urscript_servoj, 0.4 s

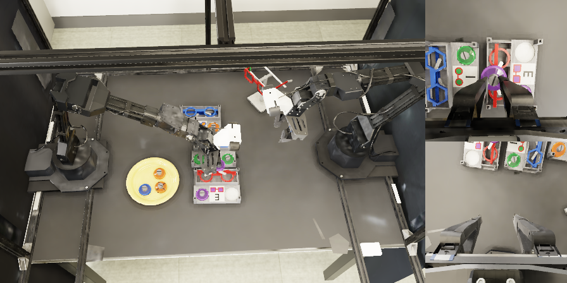R joints 7 -27 32 0 67 0, -31 -192 228, -5 35 -94, 99 10 -1, 50. L joints -9 15 10 4 44 -10, -60 -11 105, -1 -37 -93, -100 2 1, 16. Camera -628 38 1175, 52 -3 -86, -5 -100 0
servoj([0.1172, -0.4731, 0.5517, 0.0040, 1.1702, 0.0072]) # right
rq_move(51) # right
servoj([-0.1591, 0.2591, 0.1718, 0.0698, 0.7689, -0.1695]) # left
rq_move(190) # left

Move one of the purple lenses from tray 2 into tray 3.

servoj([0.1172, -0.4729, 0.5509, 0.0040, 1.1702, 0.0071]) # right
rq_move(48) # right
servoj([-0.2519, 0.3640, 0.0641, 0.1013, 0.7625, -0.2298]) # left
rq_move(255) # left
